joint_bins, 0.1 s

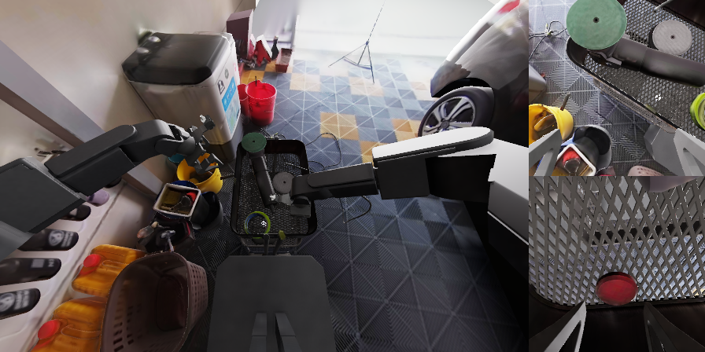R joints -55 22 114 -84 -54 2 63, 427 -106 39, -2 -15 -99, 99 -12 0, 51. L joints 38 -49 -56 92 55 -22 -47, 557 199 213, 32 -47 -82, -84 -54 -1, 99. Torso joints 41. Base. Camera 218 25 656, 50 1 -87, 0 -100 -1

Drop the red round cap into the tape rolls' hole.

129 128 127 130 132 130 128 134 128 128 128 128 128 128 128 255 128 128 128 128
